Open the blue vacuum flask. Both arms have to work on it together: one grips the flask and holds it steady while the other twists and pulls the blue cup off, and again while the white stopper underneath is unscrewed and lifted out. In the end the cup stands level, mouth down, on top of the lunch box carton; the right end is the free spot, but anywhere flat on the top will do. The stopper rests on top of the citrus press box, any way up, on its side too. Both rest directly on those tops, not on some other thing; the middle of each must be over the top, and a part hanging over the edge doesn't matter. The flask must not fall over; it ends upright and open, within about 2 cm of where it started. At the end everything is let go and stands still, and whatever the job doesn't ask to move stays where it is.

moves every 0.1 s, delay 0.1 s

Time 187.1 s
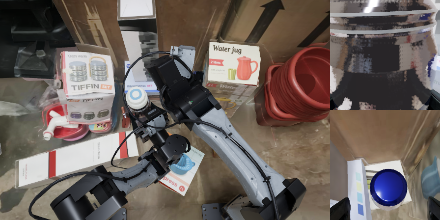C569 R504648333505563577600501493076 L474673315446504584584501554073

R453454461500480501500
R455461465500481501500
R456472470499483500500
R460482474498485498500
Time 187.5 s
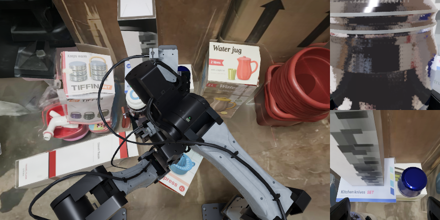C569 R491633324491561579600503509076 L474673315446504584584501554073

R460498477498487499500
R462510477498489500500
R469514481499491500500
R475518488500494501500
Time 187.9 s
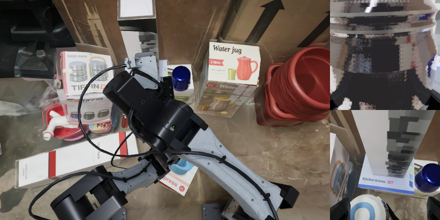C569 R481636317485564576598499520076 L474673315446504584584501554073

R479516495501497504500
R482513497502498505500
R484506499503498507500
R487508498502497506500
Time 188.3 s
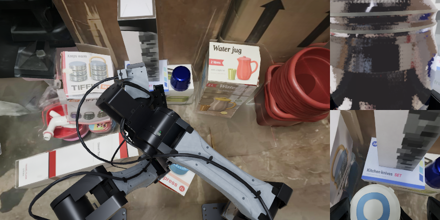C569 R478643317485563576598498521076 L474673315446504584584501554073

R488511498500497504500
R489513498499497502500
R489513497498497501500
R490513497497497501500
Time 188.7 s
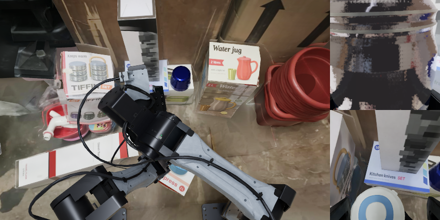C569 R478646317485562577598499520076 L474673315446504584584501554073

R489507499499497503500
R489505499500497504500
R488505499500496504500
R488500498500496505500
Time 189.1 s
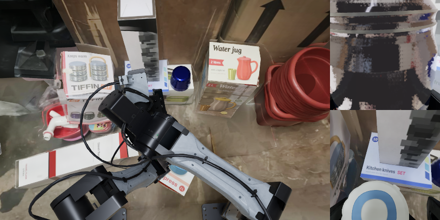C569 R478651317486564576598497520076 L474673315446504584584501554073

R488494498501496505500
R488492497501496506500
R489492497500496505500
R489493497500496505500
